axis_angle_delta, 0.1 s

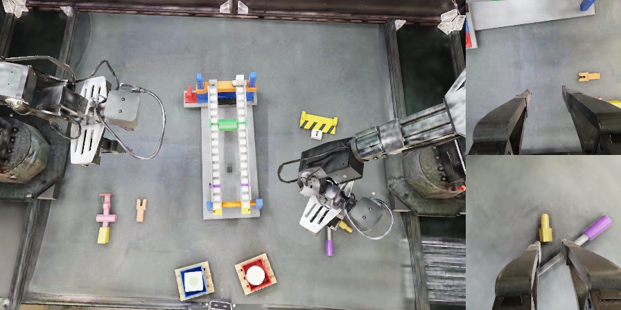R -120 -250 19, -35 -46 -81, -81 58 2, 23. L 2 188 173, 0 -40 -91, -100 -1 1, 35. Camera -209 -11 784, 29 0 -96, 3 -100 1

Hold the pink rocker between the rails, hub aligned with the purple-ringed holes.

right position: 0.1 -0.6 -0.2; rotation: -0.92 0.09 -0.38 0.9; gripper: 2.3
left position: 0.0 0.0 0.0; gripper: 3.5
